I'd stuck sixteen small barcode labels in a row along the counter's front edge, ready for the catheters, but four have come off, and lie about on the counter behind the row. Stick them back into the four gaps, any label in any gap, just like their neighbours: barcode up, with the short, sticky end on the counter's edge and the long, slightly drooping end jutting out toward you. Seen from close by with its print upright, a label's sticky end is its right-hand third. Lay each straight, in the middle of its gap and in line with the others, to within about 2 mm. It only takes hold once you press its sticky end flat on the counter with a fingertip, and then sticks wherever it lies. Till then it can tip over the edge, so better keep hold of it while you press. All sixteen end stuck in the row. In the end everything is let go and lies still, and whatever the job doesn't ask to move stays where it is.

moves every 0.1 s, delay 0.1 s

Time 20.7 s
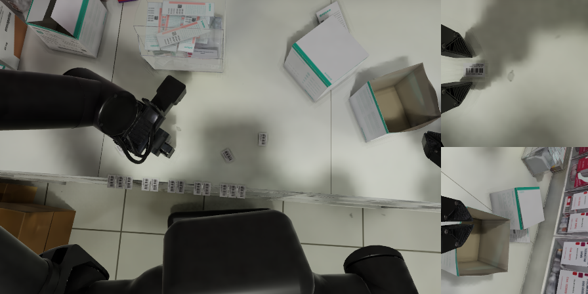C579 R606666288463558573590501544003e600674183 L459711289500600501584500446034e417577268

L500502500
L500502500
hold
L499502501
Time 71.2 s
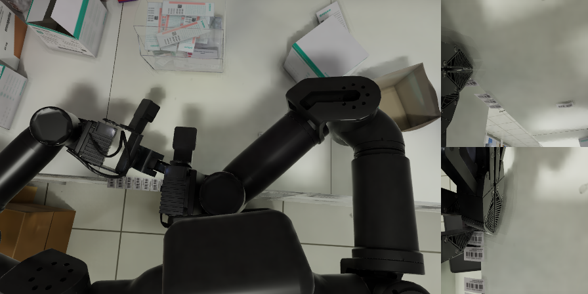C579 R478713261499600499600501492019e555635290 L481711268570567475560426469002e381653237

L497504501
L497504501
L497505502
L496506502
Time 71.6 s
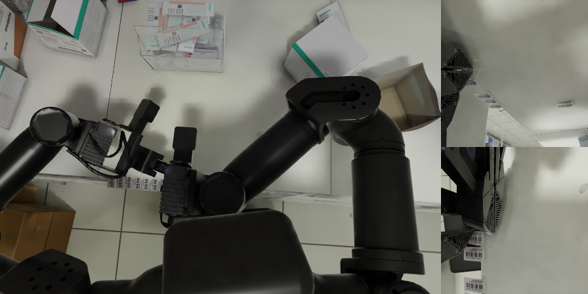C579 R478713261499600499600501492019e555635290 L481711268570567475560426469002e381653237

L496507502
L496507502
L495508502e497495500
L500500500500500500500
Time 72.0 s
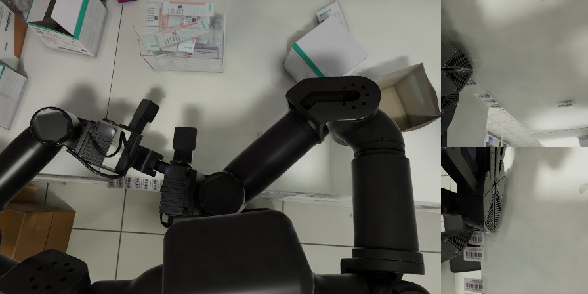C579 R478713261499600499600500492019e555635290 L481711268571566475559425469002e381653237

L500500500
hold
hold
L485487506
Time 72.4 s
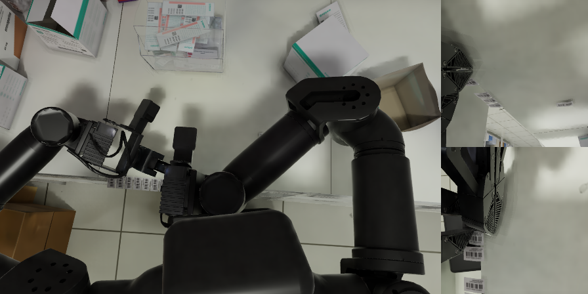C579 R478713261499600499600500492019e555635290 L481711268571566475559425469002e381652238

L471473512
L477480515
L492493510
L499499502
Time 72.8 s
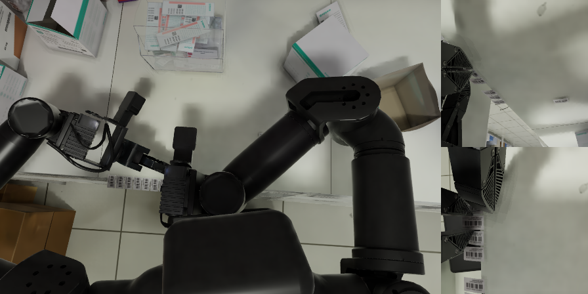C579 R478713261499600499600501492019e555635290 L474704270570566475559426469002e378647237

hold
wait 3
R500500500500501500514
R500500500500501500509 L500499501
R500499499500500499506
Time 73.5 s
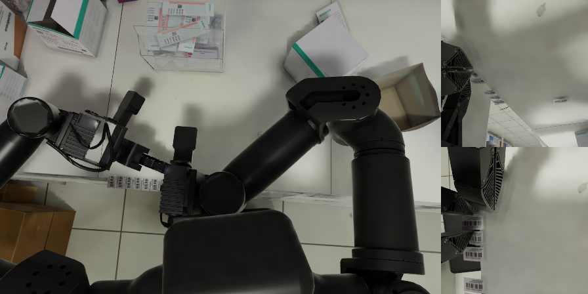C579 R478713261499600499600501491024e555635290 L474704270570566475559426469002e378647237

L500498500
R501493500 L490492501
R501487501 L480487503
R500484500500500500507 L476485506
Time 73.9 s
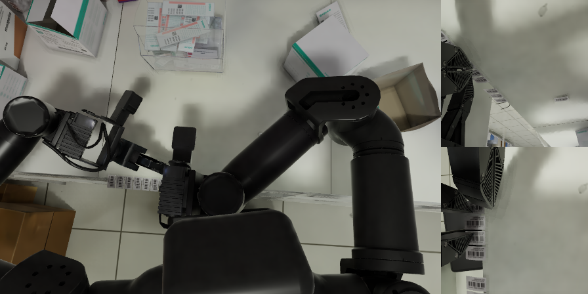C579 R478711261500600499600500491027e555634290 L472702270571566474559425469002e378645237

R500484500500500500507 L477485505e491480494
R500485500500500500505 L478485505e492479495
R500485500 L477486505
R501490500 L487492503
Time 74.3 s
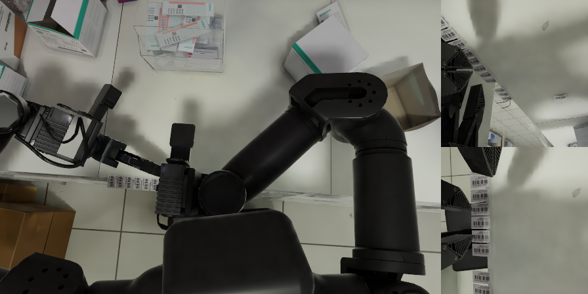C579 R478705261500600498600500491033e555632290 L462696271571566475559425469002e375639234

R501496500 L496498502
hold
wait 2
R503501503e504499500
R509502512e515499500
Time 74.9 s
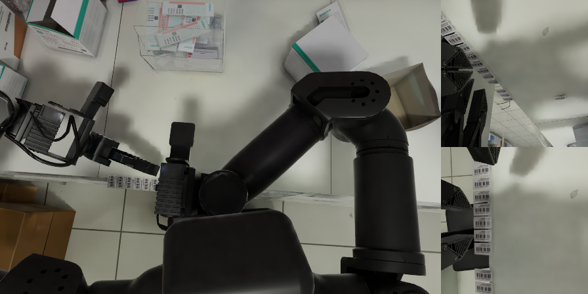C579 R478704261500600498600500491033e556631290 L460695272570567475559426469002e374637234

R518505525501500500500e530498499
R528507536e543497496
R538508541502501500500e553496492
R547509543e558495486
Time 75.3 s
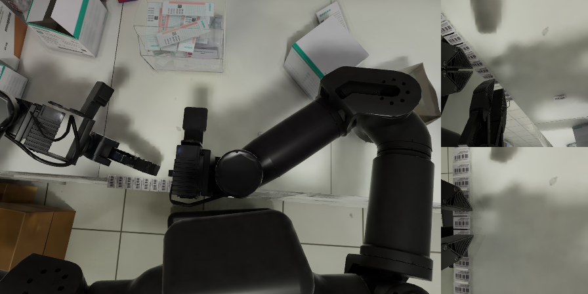C579 R486705271499600499600501493033e569630289 L460695272570566475559426469002e374637234

R554509540e561494480
R558508535500501499500e559494475
R558507528e555494471
R556506520e549495469
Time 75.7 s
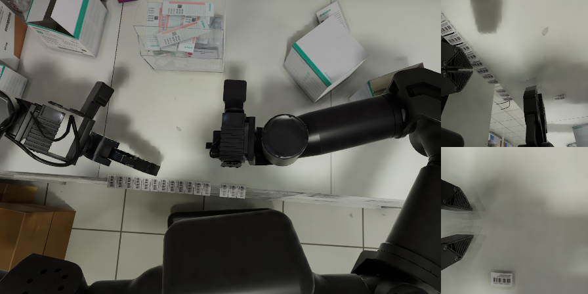C579 R507709286500600500600500494033e592628282 L460695272570566475559426469002e374637234

R549505513499501500500e540495470
R538504507e529496476
R524502505e517498485
R510501503e506499494
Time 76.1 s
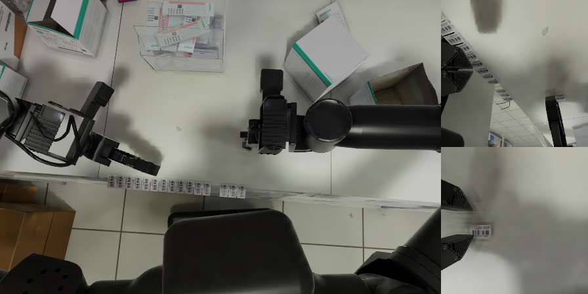C579 R523710291500600499600500493033e607626273 L460695272570566475559426469002e374637234

R502501502
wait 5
R500501500
R501501501
R501502501
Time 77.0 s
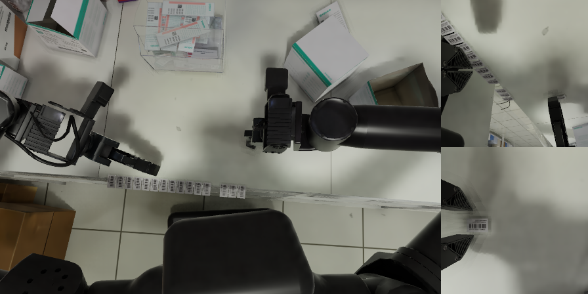C579 R526711292500600499600500493033e609626271 L460695272570566475559426469002e374637234

R502502501
R502502500
R502503500499501500500e500493501
R502503500e499492501
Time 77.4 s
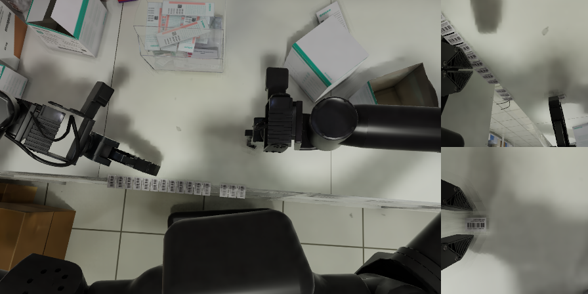C579 R526711292499600499600500493033e609626271 L460695272570566475559426469002e374637234

R503501502
hold
R501501500
R500502500
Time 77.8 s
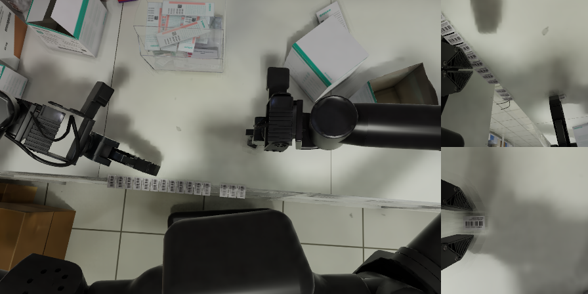C579 R527712293500600499600500492033e609624272 L460695272570566475559426469002e374637234

R500502500
R500502500
R500503499
R500503499
R500503499e499495501
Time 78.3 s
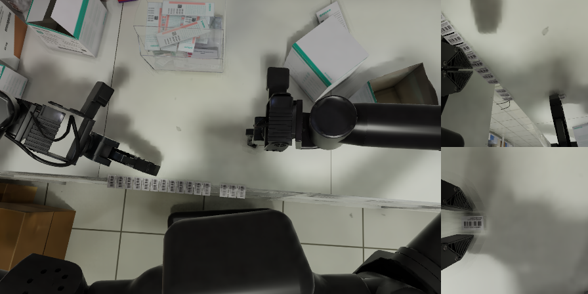C579 R527713293500600499600500492033e608624272 L460695272570566475559426469002e374637234

R500503499e499495502
R500500500
hold
hold
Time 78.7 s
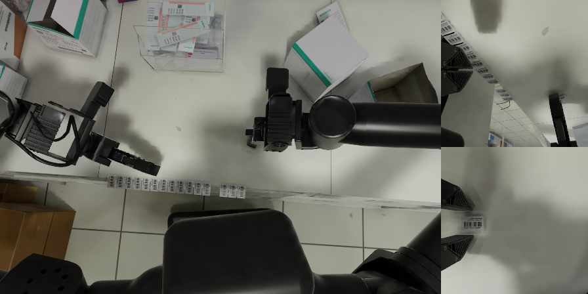C579 R527713293500600499600500493034e608623272 L460695272570566475559426469002e374637234

hold
R500500500500500500480
R500500500500500500480
R500501499500500500485
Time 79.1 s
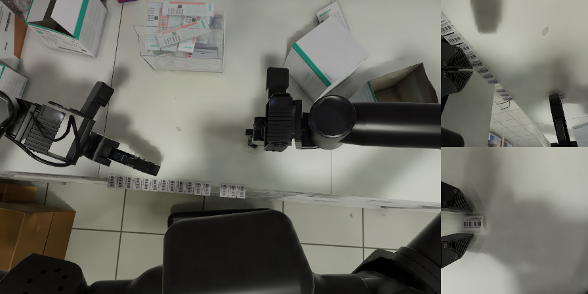C579 R527713293500600499600500492025e608623272 L460695272570566475559426469002e374637234

R500500499500500500494
hold
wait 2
R500486499500500500507
R500472499
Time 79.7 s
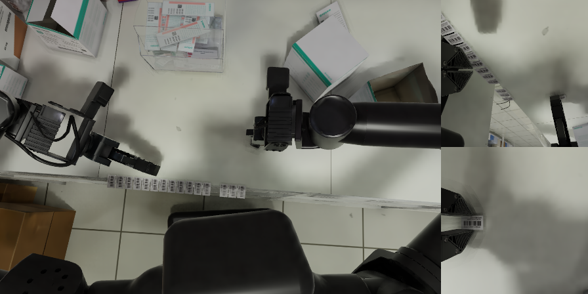C579 R527712292500600498600500492018e608622272 L460695272570566475559426469002e374637234

R499464502
R499464503
R499478503
R499492503
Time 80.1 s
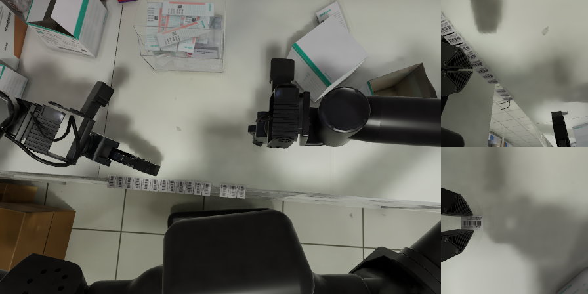C579 R527700292500600498600500492019e609618271 L460695272570566475559426469002e374637234

hold
hold
R498500498e499500501
R490504494e493502507
R480510489500499499500e483505516
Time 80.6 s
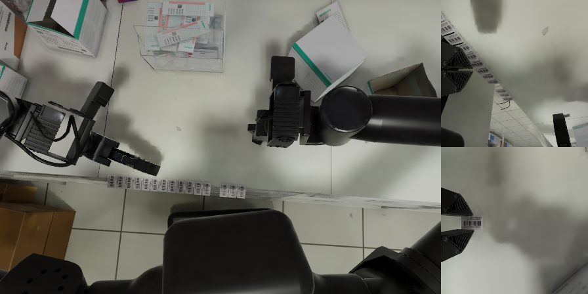C579 R526699292500600499600500492019e608618272 L460695272570566475559426469002e374637234

R471516481499499498500e474508523
R465518474e467510526
R462518467e462512527
R462517462e458515525
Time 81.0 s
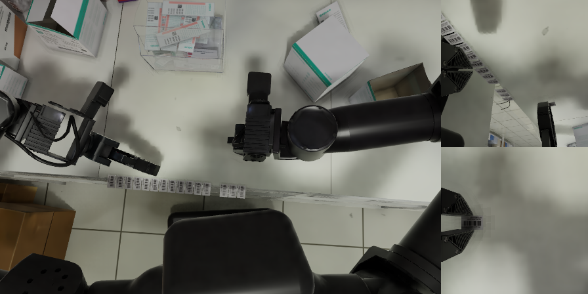C579 R515705285502600499600498491019e598620280 L460695272570566475559426469002e374637234

R463516458e455516523
R466513457500499500500e454517520
R471510459500499501500e457516515
R477507462e464514510
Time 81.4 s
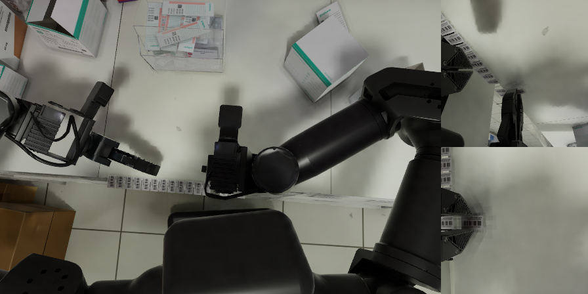C579 R502710272502600500600499490019e582625287 L460695272570566475559426469002e374637234

R483505471499499502500e473511506
R490503481e484506503
R496501492e494503501
R499500497
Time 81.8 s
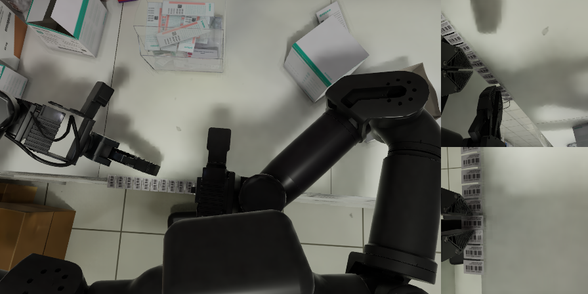C579 R496712260500600499600500491019e571630290 L460695272570566475559426469002e374637234

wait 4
R500501500
R500502500
R500503500
R499503501
R499503501
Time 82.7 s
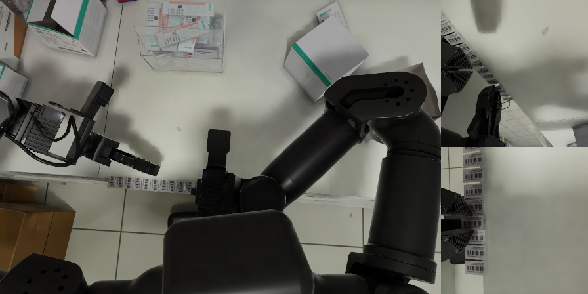C579 R496712259500600499600500491019e570630290 L460695272570566475559426469002e374637234

R499503501
R499502501
hold
hold
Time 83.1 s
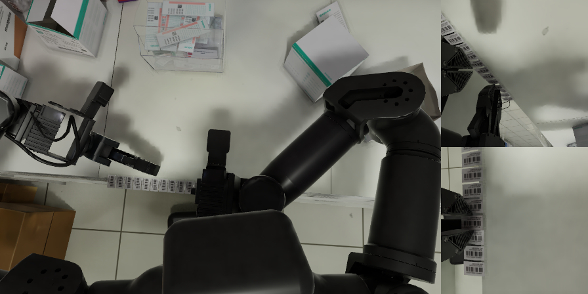C579 R495713259500600499600500491019e570630290 L460695272570566475559426469002e374637234

hold
hold
hold
hold
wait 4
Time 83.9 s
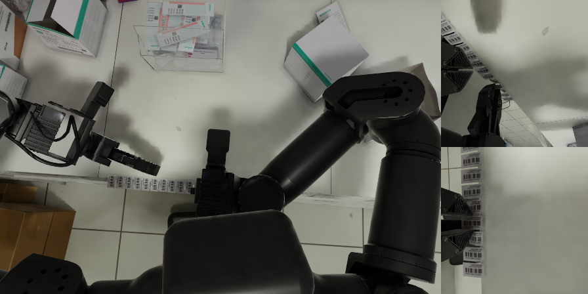C579 R495713260499600499600500491019e570630290 L460695272570566475559426469002e374637234

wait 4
L505502501e501502501
L520508502501500499500e504507507
L539516501e509513513
L554521497501501499500e513517520
L561521491e516518523
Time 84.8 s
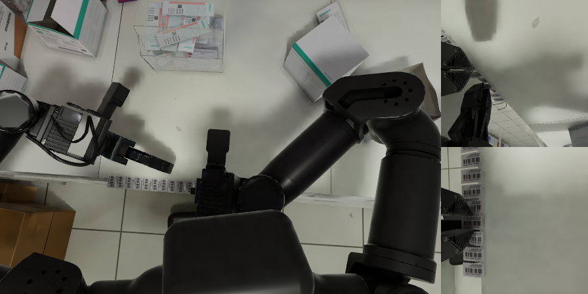C579 R495713260499600499600500491019e570630290 L468698274571567477559426469002e376640237

L559519485500501500500e517516523
L551517481499501502500e517513522
L539513481499502502500e515509519
L524508487e510505512
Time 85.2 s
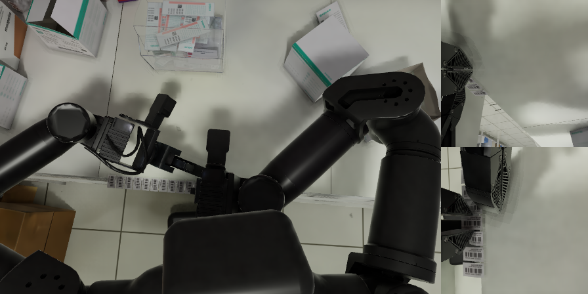C579 R495713260499600499600500491019e570630290 L491707271571567477560426469002e382646246

L509503495e504502505
hold
hold
hold
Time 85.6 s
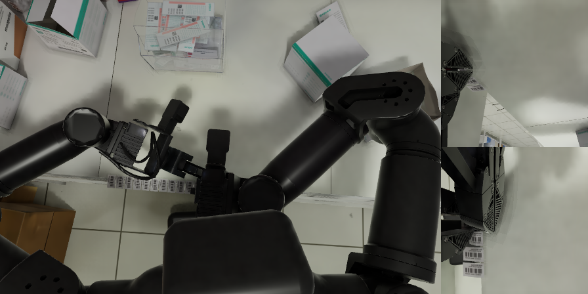C579 R495713260499600499600500491019e570630290 L497709267570567476560427468002e384648249

hold
L500501500
L501502500
L501502499
L501502499
L500502499
L500503499
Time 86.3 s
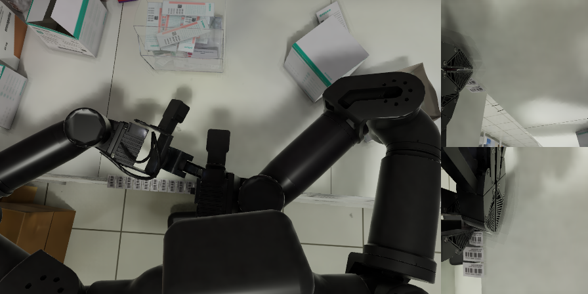C579 R495713260499600499600500491019e570630290 L497710268570568476560427468002e384648249

L500503499
L499503499
L499503499
L499504499
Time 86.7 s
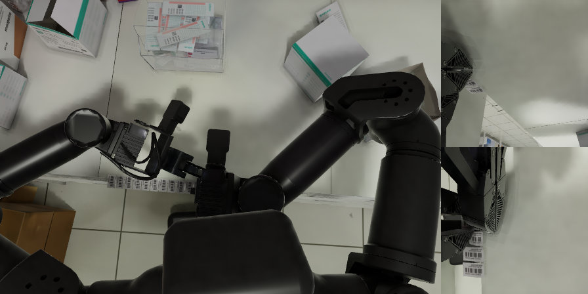C579 R495713260499600499600500491019e570630290 L497710268570568476560427468002e385648249

L498504500
L498504500
L498505500
L498506500
